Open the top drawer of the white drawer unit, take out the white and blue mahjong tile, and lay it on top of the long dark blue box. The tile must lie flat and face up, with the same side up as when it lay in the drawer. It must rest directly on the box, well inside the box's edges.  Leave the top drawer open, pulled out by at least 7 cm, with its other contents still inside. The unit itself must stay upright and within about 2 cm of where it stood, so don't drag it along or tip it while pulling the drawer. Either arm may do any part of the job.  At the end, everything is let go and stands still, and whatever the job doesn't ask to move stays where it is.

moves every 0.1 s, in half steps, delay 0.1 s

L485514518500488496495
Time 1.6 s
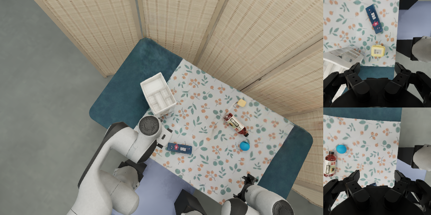C580 R596736193502600499449500414085e533650092 L491738258500600497447497415085e428650161

L469526535500478491495
L448548559499466487489
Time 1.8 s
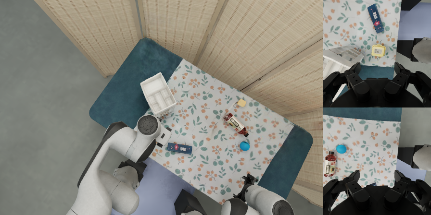C580 R596736193502600499449500414085e533650092 L488740261503600497454499411080e429649161

L442556572500458484492
L436562582501452481485
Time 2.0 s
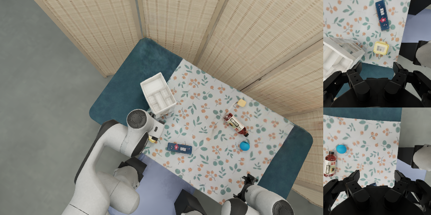C580 R596736193502600499449500414085e533650092 L482746268509600498469501405072e431648164

L432564584500452479491
L432564584501452481485
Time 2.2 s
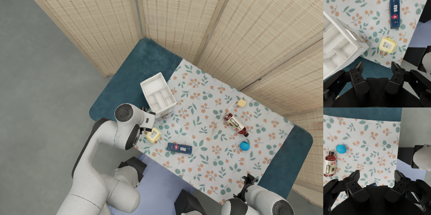C580 R596736193502600499449500414085e533650092 L475752277517599501487503401062e433646170

L431564586501450481491
L447564582500448479485
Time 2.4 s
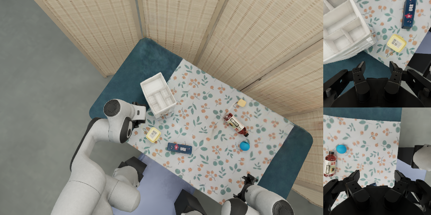C580 R596736193502600499449500414085e533650092 L467759285523597505506504400053e436644179

L460566580500448479492
L500558557502458483494
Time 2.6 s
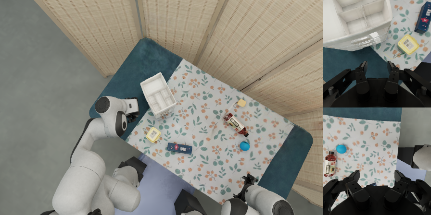C580 R596736193502600499449500414085e533650092 L462765293529595510526502403045e438643188

L529548539502468487500
L538530518501478490500
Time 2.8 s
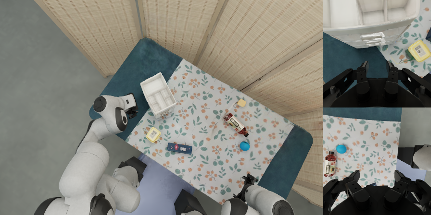C580 R596736193502600499449500414085e533650092 L465770297532594514538501407045e441643195

L522522515501484493500
L507510508500492496500
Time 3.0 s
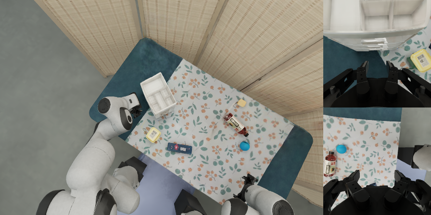C580 R596736193502600499449500414085e533650092 L467773299533593516543500410045e442643198

L502502503
hold
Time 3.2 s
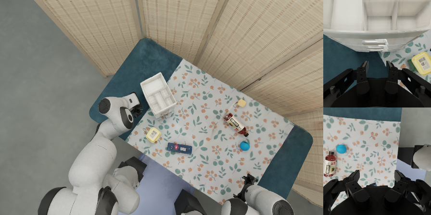C580 R596736193502600499449500414085e533650092 L468773299534593516544500410045e443643199

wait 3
L516510512
L532520524
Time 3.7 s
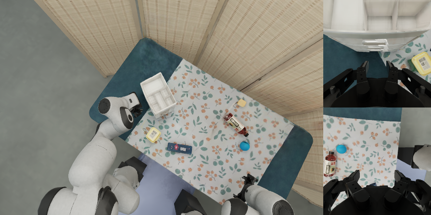C580 R596736193502600499449500414085e533650092 L468773299534593516544500410045e444643201

L541528532
L536528532
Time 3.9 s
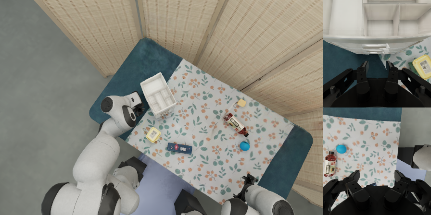C580 R596736193502600499449500414085e533650092 L473776302533593516544500410045e447644205

L524516523
L518510515
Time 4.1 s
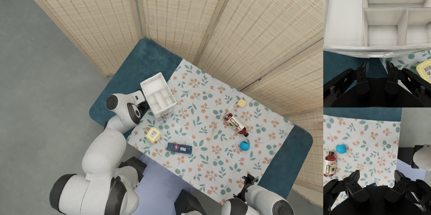C580 R596736193502600499449500414085e533650092 L475778305534593516544500410045e450644208

L518508511
L519510510
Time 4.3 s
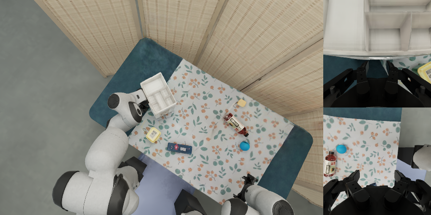C580 R596736193502600499449500414085e533650092 L477778306534593516544500410045e451645210

L515508510
L508504507
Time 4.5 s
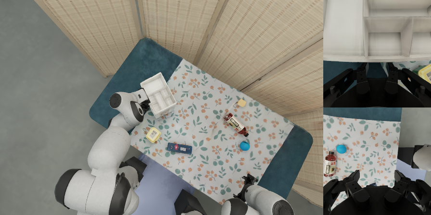C580 R596736193502600499449500414085e533650092 L479779307534593516544500410045e452645211

L504500503500498500525
L503502501500498500525
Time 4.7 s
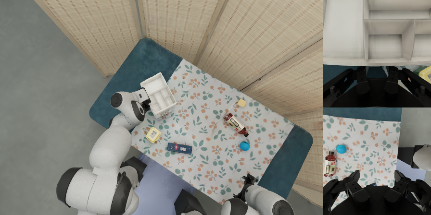C580 R596736193502600499449500414085e533650092 L479779307534593516545500410048e453645211

L503502501500500500522
L503502501500500500517
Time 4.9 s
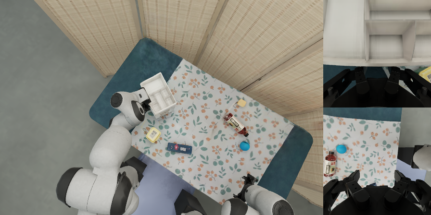C580 R596736193502600499449500414085e533650092 L479779307534593516545500411053e453645211

L503502501500500500517
L503502501500500500517
L477502488500500500517
L452500476500500500517
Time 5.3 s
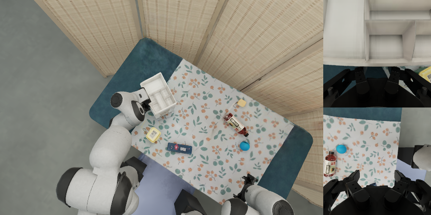C580 R596736193502600499449500414085e533650092 L479779307534593517545500411053e452645211

L423500461500500500517
L414502457500500500517
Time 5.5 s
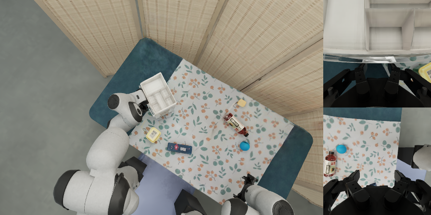C580 R596736193502600499449500414085e533650092 L471779303534593517545500411053e449644208

L419502458501500502517
L423502461499500503517
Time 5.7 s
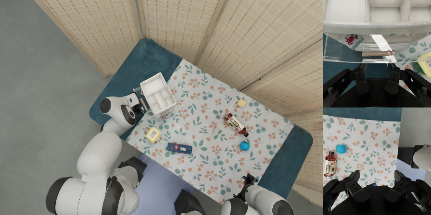C580 R596736193502600499449500414085e533650092 L463779299534592517545500411053e445644205

L433500466499500503517
L443502472498502501517
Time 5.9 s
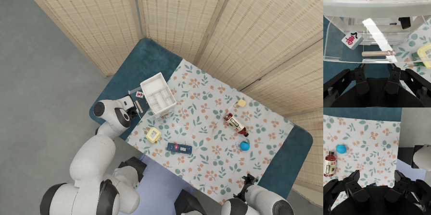C580 R596736193502600499449500414085e533650092 L456779296533593517545500411053e442643202

L468502484500500500517
L483502491500500500517
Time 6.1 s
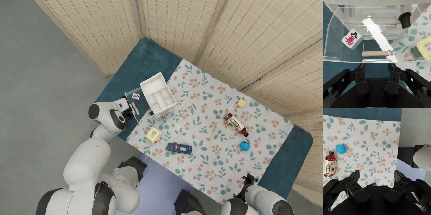C580 R596736193502600499449500414085e533650092 L453779294534593517544500410053e441643200

L494500494
L495500496
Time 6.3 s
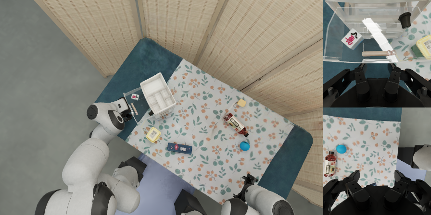C580 R596736193502600499449500414085e533650092 L452779294534593517545500411053e441643200

L495500496
L496500497
L496500497
L496500497
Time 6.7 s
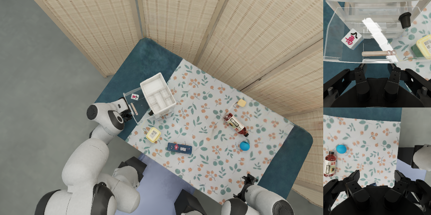C580 R596736193502600499449500414085e533650092 L452779294533593517545500411053e440643199

L497500499500500500496
hold
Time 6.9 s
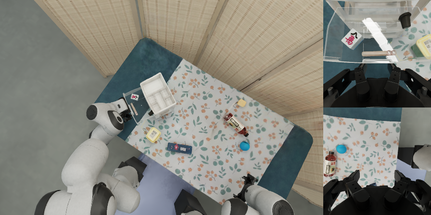C580 R596736193502600499449500414085e533650092 L452779293533593517545500411053e440643199

hold
hold
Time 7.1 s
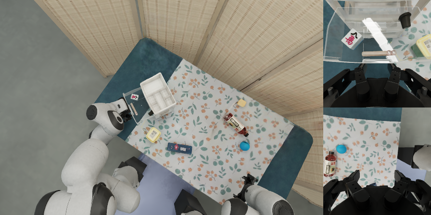C580 R596736193502600499449500414085e533650092 L452779293533593517545500411049e440643199

hold
hold
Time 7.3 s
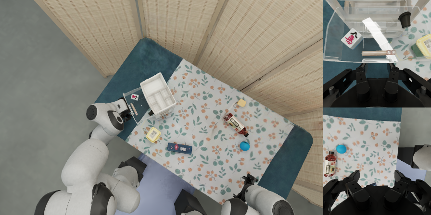C580 R596736193502600499449500414085e533650092 L452779293533593517545500411049e440643199

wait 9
L495498496497500504500
L487496493495500507500
L477490488492500514500
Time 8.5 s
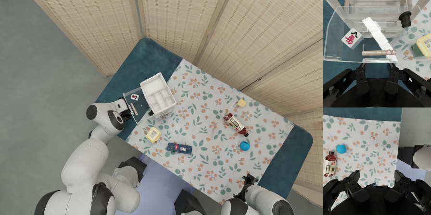C580 R596736193502600499449500414085e533650092 L451779293531594515545500411049e440643199

L473484485493500516500
L476458486494486515505
